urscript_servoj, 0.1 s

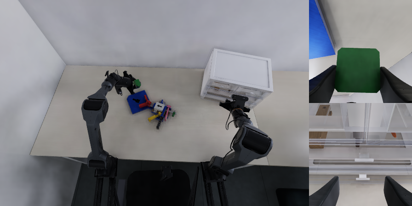R joints -33 94 -35 -33 -22 25, 375 -433 127, 79 -18 -58, -23 -97 -1, 53. L joints -6 127 -91 -46 39 -79, 519 175 84, 41 -47 -78, 89 39 24, 49. Camera -93 13 992, 46 2 -89, 3 -100 -1
servoj([-0.5810, 1.6419, -0.6093, -0.5769, -0.3780, 0.4369]) # right
rq_move(117) # right
servoj([-0.1073, 2.2220, -1.5842, -0.8077, 0.6814, -1.3770]) # left
rq_move(127) # left

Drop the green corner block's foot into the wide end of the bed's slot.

rq_move(114) # right
servoj([-0.1660, 2.1146, -1.5093, -0.6232, 0.6811, -1.3938]) # left
rq_move(156) # left
